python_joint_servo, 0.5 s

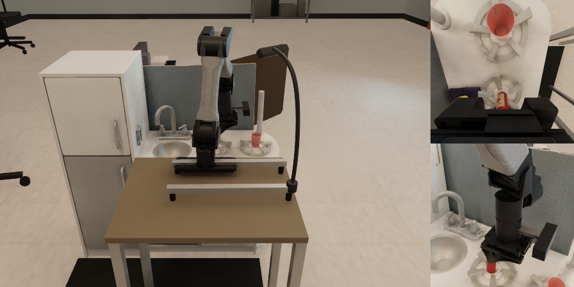R joints -11 114 61 -36 4 79, 317 -28 70, 0 -6 -100, -100 -1 0, 27. Camera -962 -36 740, 87 1 -49, 0 -100 0
arm.servo_j([-0.191, 1.994, 1.064, -0.631, 0.062, 1.373])
arm.gripper.move(0.027)

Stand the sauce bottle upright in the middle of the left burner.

arm.servo_j([-0.189, 1.992, 1.067, -0.633, 0.071, 1.375])
arm.gripper.move(0.053)
